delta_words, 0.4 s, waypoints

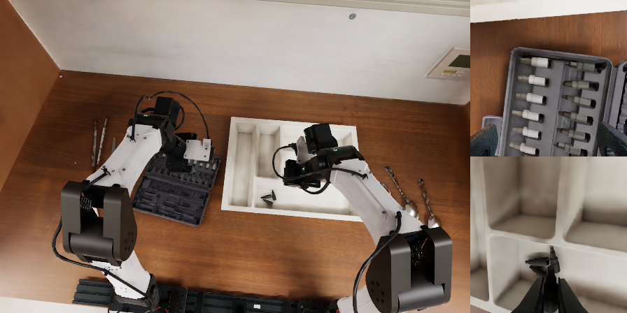R 166 746 277, -32 93 15, 94 33 -3, 11. L -111 743 338, 36 93 9, -10 14 -99, 68. Camera 845, 2 90 43, 100 -2 0

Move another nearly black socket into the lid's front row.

R left 52 up 31 away 16 tipnear 1 ccw 9 tipleft 20 close 6 L right 73 up 35 near 23 tipnear 1 ccw 5 tipright 21 open 1
